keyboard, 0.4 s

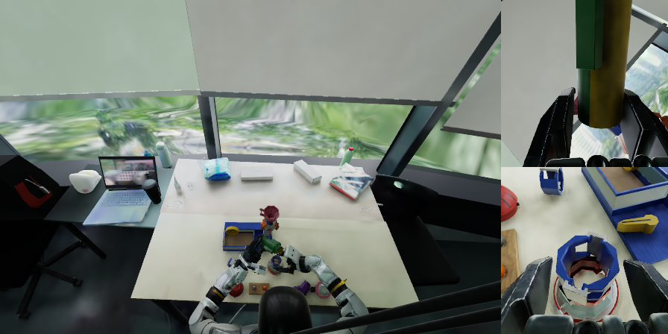R 117 952 376, -82 50 27, 31 1 95, 54. L 58 788 397, 61 -55 57, 66 75 3, 29. Camera 1016, 0 71 70, 100 0 0

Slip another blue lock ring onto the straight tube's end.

R> a2 f1 w1 L> x29
